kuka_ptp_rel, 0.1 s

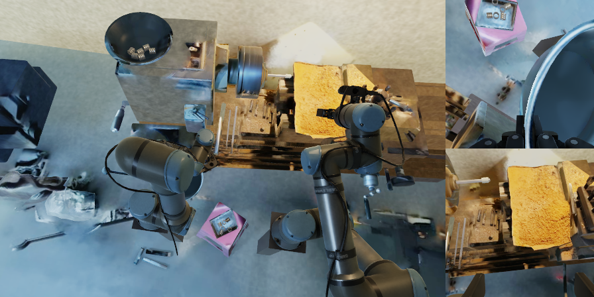R joints -73 -53 -110 -78 83 15, 371 -367 1294, 51 1 -86, 0 -100 -1, 88. L joints -102 -100 -146 -32 97 125, 262 147 808, -14 15 -98, -66 73 20, 10. Camera -218 -43 2305, 37 5 -93, 14 -99 0

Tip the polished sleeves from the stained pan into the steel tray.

L: PTP_REL {A1 0.48, A2 0.47, A3 0.46, A4 -1.31, A5 2.39, A6 5.32}
L: GRIP(0.0)
